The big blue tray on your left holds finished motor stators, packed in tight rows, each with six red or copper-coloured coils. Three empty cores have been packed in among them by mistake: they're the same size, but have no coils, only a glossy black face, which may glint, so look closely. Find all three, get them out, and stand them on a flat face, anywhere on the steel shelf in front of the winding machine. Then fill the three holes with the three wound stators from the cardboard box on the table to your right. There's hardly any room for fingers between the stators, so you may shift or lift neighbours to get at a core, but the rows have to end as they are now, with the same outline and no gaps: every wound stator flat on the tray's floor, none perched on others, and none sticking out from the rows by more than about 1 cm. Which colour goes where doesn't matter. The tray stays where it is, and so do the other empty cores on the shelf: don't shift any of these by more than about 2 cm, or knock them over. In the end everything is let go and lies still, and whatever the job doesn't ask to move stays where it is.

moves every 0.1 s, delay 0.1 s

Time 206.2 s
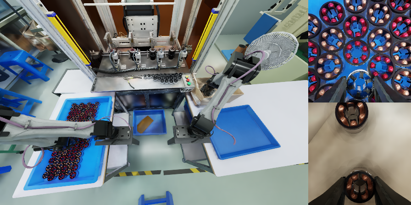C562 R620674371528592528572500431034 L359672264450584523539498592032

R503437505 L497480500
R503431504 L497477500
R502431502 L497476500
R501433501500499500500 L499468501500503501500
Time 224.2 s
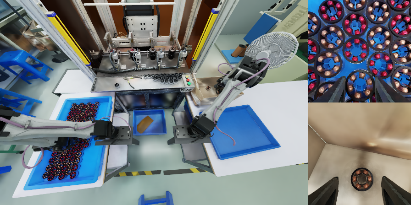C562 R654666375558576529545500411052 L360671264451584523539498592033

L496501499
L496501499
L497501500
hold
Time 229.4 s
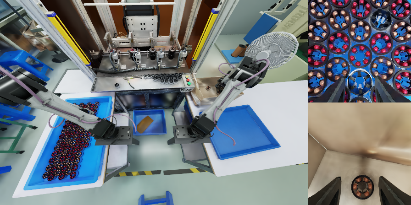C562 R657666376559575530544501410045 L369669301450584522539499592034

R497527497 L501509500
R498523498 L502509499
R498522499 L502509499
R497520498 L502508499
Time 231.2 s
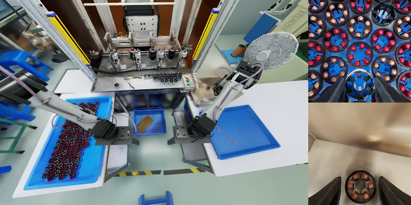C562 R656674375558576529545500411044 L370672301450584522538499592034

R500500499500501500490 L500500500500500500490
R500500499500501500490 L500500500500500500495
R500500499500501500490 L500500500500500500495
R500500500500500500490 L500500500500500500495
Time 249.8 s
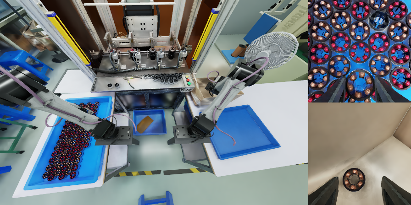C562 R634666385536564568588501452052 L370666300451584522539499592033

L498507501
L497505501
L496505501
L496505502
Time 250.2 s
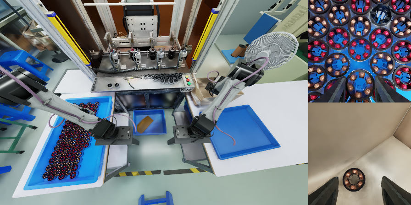C562 R634666385536564568588501452052 L371669300451584521539499592033

L495505502
L495505502
L495505502
L495504502
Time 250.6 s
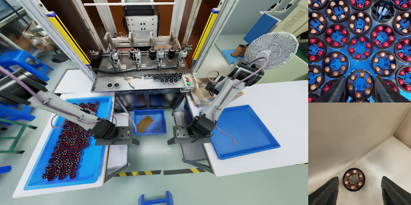C562 R634666385536564568588501452052 L371671300451585521539499592033

L495502502
L497501501
L498501501
L498501501
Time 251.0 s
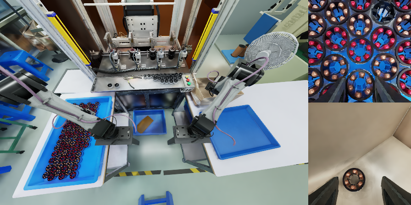C562 R634666385536564568588501452052 L370672300450584522539499592033

L498501501
hold
hold
hold
hold
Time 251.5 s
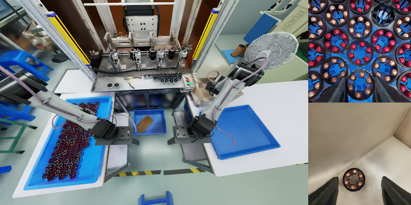C562 R634666385536564568588501452052 L369672301449583522539499592033

L501501499500500499514
hold
L501501499499500499496
L502501499499500499490
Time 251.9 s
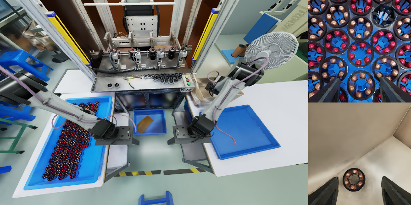C562 R634666385536564568588501452052 L369672301449583522539499592044

L502501499499500499493
hold
hold
hold
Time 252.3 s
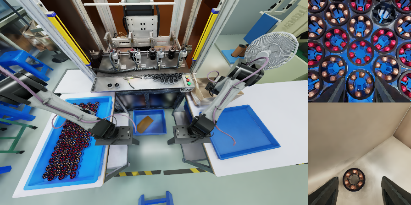C562 R634666385536564568588501452052 L369672301450584522539499592034

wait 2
L501495500
L501491501
L500480501
L498470502
L491470509
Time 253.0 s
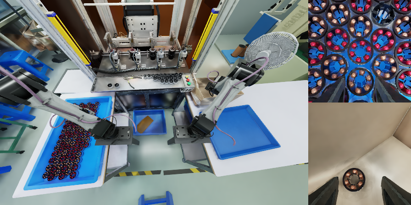C562 R634666385536564568588501452052 L369669301451584521539499592034

L487478514
L478491524
L470497533
L467500535
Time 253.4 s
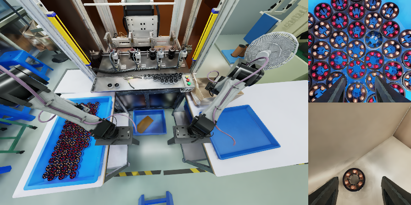C562 R634666385536564568588501452052 L362661306449583523540500592034

L472508530499498498500
L485516517499497496500
L492519510499497497500
L497520504499497498500
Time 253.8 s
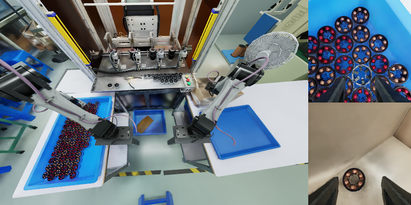C562 R634666385536564568588501452052 L352663316449583523541499591034

L497517503
L496510504
L494502505502498502500
L492497506502499503500
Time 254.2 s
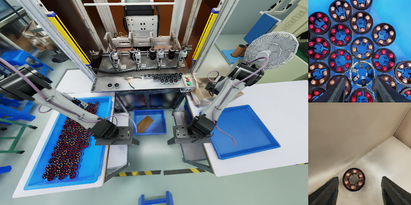C562 R634666385536564568588501452052 L353669315453586520540500592034

L492496506502499503500
L493497506502499503500
L494498505502499503500
L495498504502499503500
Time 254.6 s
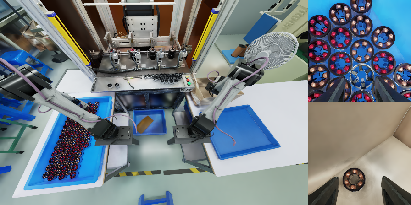C562 R634666385536564568588501452052 L352668316452585521540500592034

L497499502
L498500501
hold
hold
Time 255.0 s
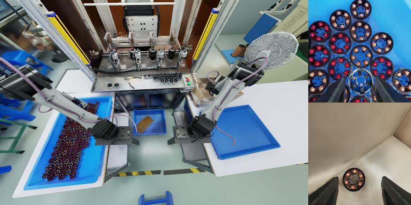C562 R634666385536564568588501452052 L351668317450584522539499592034

hold
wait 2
R499504501500500500495
R498508503500500500495
R497513505500500500495
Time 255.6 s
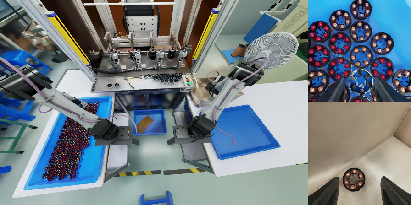C562 R634667385536564567588501452049 L351668317450584522539499592034

R496515506
R497510506
R498506507 L502504500
R501502507502501498500 L502506500
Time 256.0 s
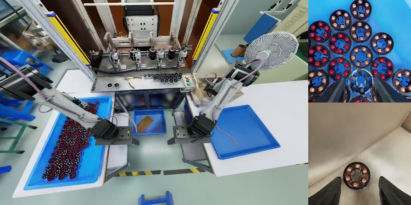C562 R632672385535567566588501453046 L351668317450584522539499592034

R502501507503501498500 L502507500
R501503506502501498500 L501508500
R500505506 L500507500
R500503506 L500505500
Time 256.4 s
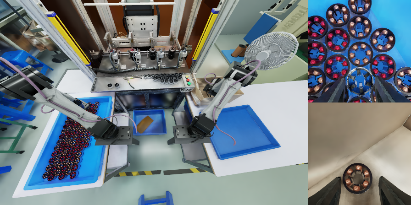C562 R632674386535566566588501452046 L352670317450584521539500592034

R500501505 L499504500
R501500505 L498503501
R502499505503501499500 L499502501
R501499504
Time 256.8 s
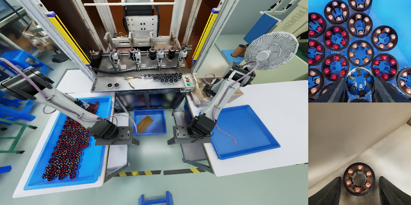C562 R632676387535566566588501452046 L352672317450584522539500592034

R500498503
R500497503
R500497503
R500498503
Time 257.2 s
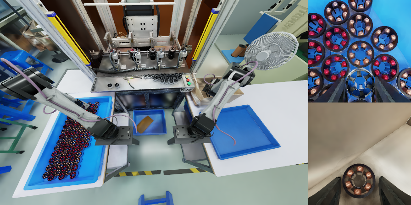C562 R632676387536566566588501452046 L352672317450584522539500592034

R500498502
hold
hold
hold
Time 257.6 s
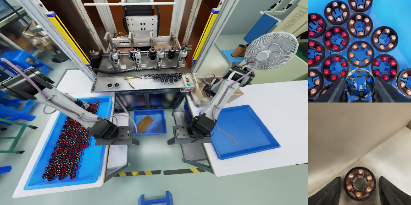C562 R632675388536564568588501452046 L352672317450584522539500592034

hold
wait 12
R499501500499500500495 L500500499500500499495
R499501500499500500495 L500500499500500499495
R499501500499500500490 L500500499500500499490
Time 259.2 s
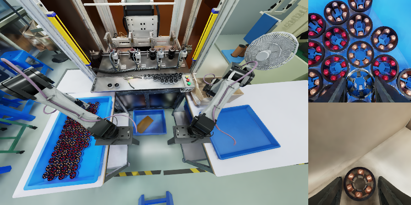C562 R632675388537564567587501452042 L352672317450584522539500592033

R500501500500500500490 L500500499500500500495
R500501499500500500490 L500500499500500500495
R500501500500500500490 L500500499500500500495
R500501500500500500495 L500500499500500500505
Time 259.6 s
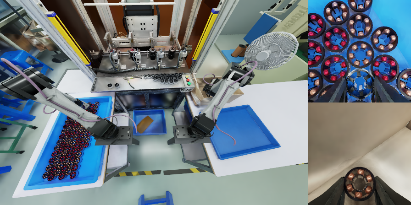C562 R632675388537564567587501451034 L352672317450584522539500592033

R500501500500500500495
R500501499500500500495
R500500500500500500505
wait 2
R500497499 L500499500
R500493497 L499498501
R500483494 L499494501
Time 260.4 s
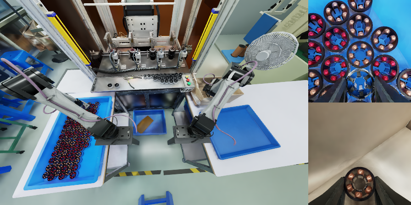C562 R632675388537564567587501451034 L352672317450584522539500592033

R501473492 L499490501
R502456488 L499485500
R505438490 L498481501
R511421492503500497500 L497476501
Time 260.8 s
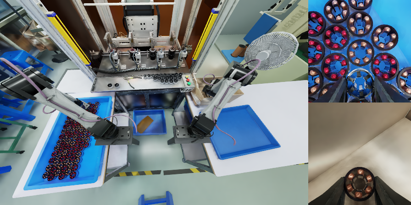C562 R629673383535568564587501451034 L352672317451585521539500592033

R515413493505499496500 L496473503
R512415491504498496500 L496464503501502503500
R507423486503497498500 L497457503501504503500
R502432484501494499500 L507449504501508503500
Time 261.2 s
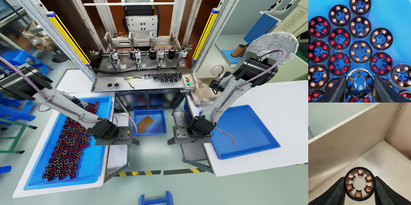C562 R632651380537565566587500450034 L353666317452585520539500592033

R498438485501491500500 L518445505502510502500
R483448487501489500500 L540446506501512501500
R467457488501487500500 L556449508501513500500
R442468491501485500500 L568453515500515500500
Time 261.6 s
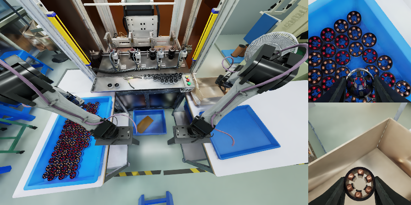C562 R632635375534565568589500455034 L359650317452584525546500589033

R427474495502484500500 L570456518501515500500
R414476500503483499500 L563461530501513500500
R413474502504483498500 L558466538500512499500
R417473501506485498500 L546475550499510499500
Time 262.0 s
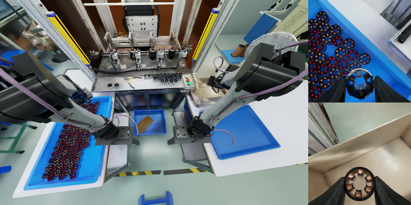C562 R607633370521569570596501471034 L382636327458584536564499577033

R422473499506487498500 L534478559500508500500
R423475498506488498500 L520479562501505502500
R423477499506489499500 L514484558501503502500
R423479499505490499500 L508494542501501502500
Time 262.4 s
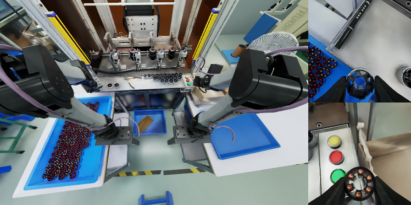C562 R577630368506568573600501491034 L395631348466585540575499566033

R423482499505491500500 L504500531502500502500
R424485499504492500500 L499509517
R425487500504493501500 L496512512503498502500
R426488501504494501500 L493506512505498503500
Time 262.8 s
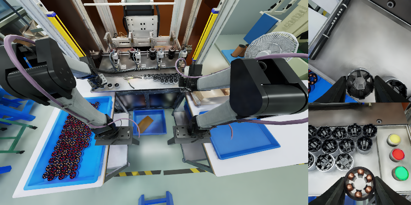C562 R548629366493567574600500510034 L398635355468587538577500564033

R427488504505494501500 L494503510506498503500
R425488509505494501500 L495502508505498503500
R423486512506494502500 L495502507505498503500
R422484513506493503500 L495500507504498503500
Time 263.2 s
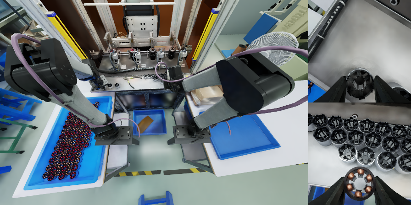C562 R521631362483569571597499525034 L398639356468586539577500564033

R421485512506493503500 L496497506504498503500
R423485512505493503500 L496497504503498503500
R424487510504493503500 L497497503503499502500
R437490509504494503500 L497497503502499502500
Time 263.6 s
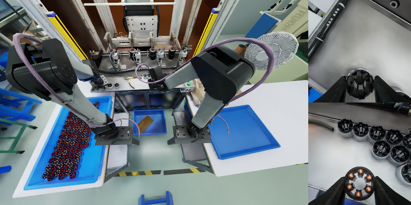C562 R493631363472567569592499538034 L397639357467585540577499564033

R448494508503495503500 L497497503502499502500
R468502507503498502500 L497497503502499502500
R480506507503500502500 L498498502
R490508508504502503500 L499498502
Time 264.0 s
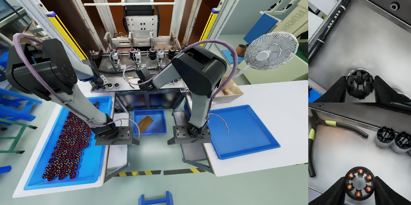C562 R477636362467568566589499546034 L397639357466585541576500565033

R492506510505502504500
R492500511506502505500 L500498501
R493497510506502505500
R495496508505502504500
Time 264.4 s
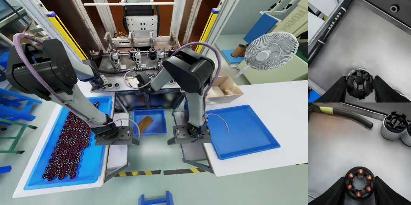C562 R476642363468568566589498546034 L397639358465584541576500565033

R497499506504502503500
R498499504503501502500
R499499502
hold
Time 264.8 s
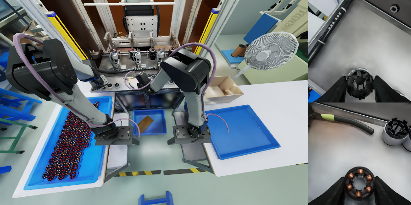C562 R475642364466565568589499545034 L397639358465584541576500565033

hold
hold
hold
hold
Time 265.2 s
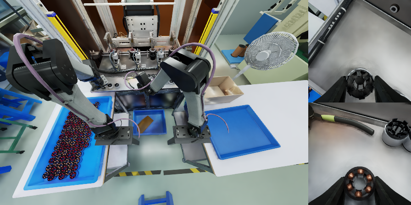C562 R475642364466564569589500545034 L397639358465584541576500565033

hold
hold
hold
R501499500499501500519 L500500500500500500514
R501499500499501500519 L500499500500500500511
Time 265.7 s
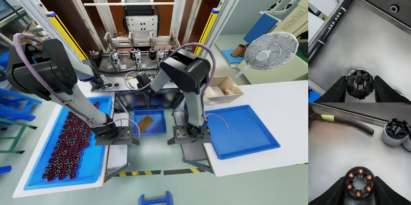C562 R475642364466564569590499545037 L397639358465584541576500565035

R501499500500501500512 L500499500500500500506
R499497501
R499497501
R499497501
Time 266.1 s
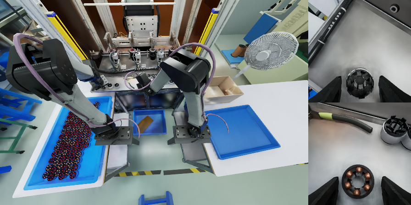C562 R475643364467565569590499544052 L397639358465584541576500565044

R499491501499501501500 L500494500
R499485501 L500488500500502500500
R499469501497505501500 L502477501500504500500
R499453502496507501500 L504468502500507500500
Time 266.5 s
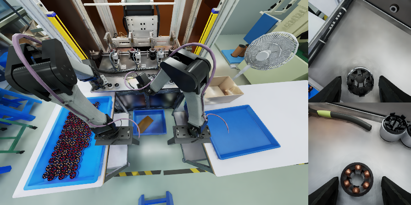C562 R476643363469567568590499543052 L397638357465584541576500565044

R507445504495510501500 L516471504500509500508
R519447503494512501500 L528479504500511499508
R543468500491513499500 L548493503498514498500
R562486498489514498500 L560501501497515498500
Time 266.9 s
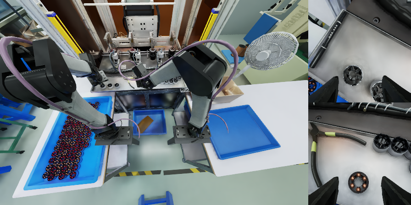C562 R477628364473569567593502535052 L402628359467582546581500559051

R581496499487517497500 L571505499497515498500
R588500496486517498500 L575506497497514498500
R586498494486516500500 L575504499498513499500
R584497493487514501500 L573502499498512500500
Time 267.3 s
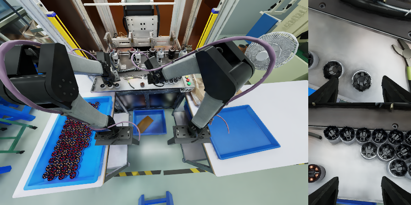C562 R502626366489577563599501516052 L427628362478583551591499541051

R582497493487513501500 L571502499498511500500
R581498492486513501500 L570502499498511501500
R577499491486511501500 L567501503499510501500
R575499490486510501500 L564502506499509501500
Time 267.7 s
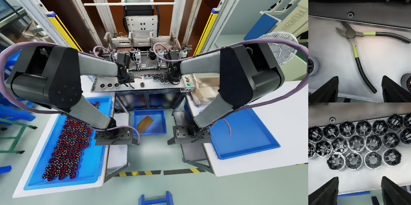C562 R531626367502584554600502494052 L454628363488583554597499523051

R562497491488507501500 L553505505498507501500
R551494493490505501500 L543507504498506501500
R532491498494501501500 L527512503498503502500
R522491500496500502500 L516517502498501502500
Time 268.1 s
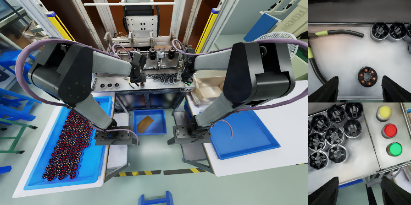C562 R553627365510590542598499480052 L473628365496583556599498511051

R510494500498498502500 L506520503
R503495501499497502500 L502519504
R499495502499497502500 L501513505
R499495502500497502500 L500509503
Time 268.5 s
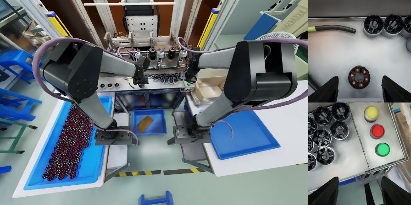C562 R557626365510591540598499479052 L476632365495584554599499510051

R499494503 L499508501
R500494503 L498509500
R500494503 L498509499
R500496502 L498509499
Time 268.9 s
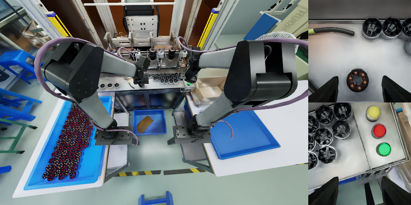C562 R557626365508591540598500480052 L476632366495583555599499510051

R500498501 L498508499
L498506499
L499503499
hold
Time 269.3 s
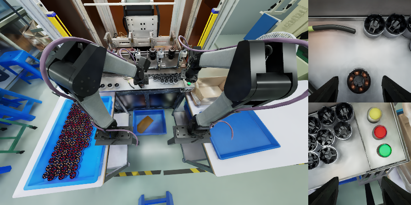C562 R557625365507591540598500481052 L476634365494584554599500511051

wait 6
L500504500
L499507500
L499507500
L499507500
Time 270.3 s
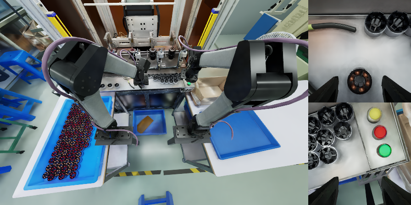C562 R557625365507591540598500481052 L476635365494584554599500511051

L500506502
L500505502
L500505502
L500505502
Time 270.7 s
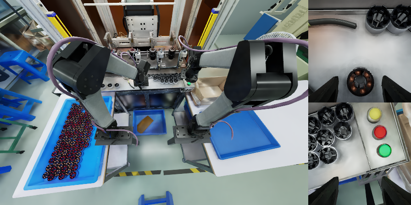C562 R557625365507591540598500481052 L476638365494584554599501511051

L500505502
L500505502
L499502501
hold
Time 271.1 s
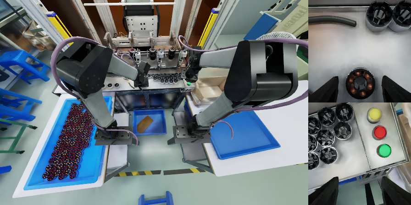C562 R557625365507591540598501481052 L476640365494584554599500511051

L500499502501500500495
L500499502500500500495
L500499502500500500490
L500499501500500500490
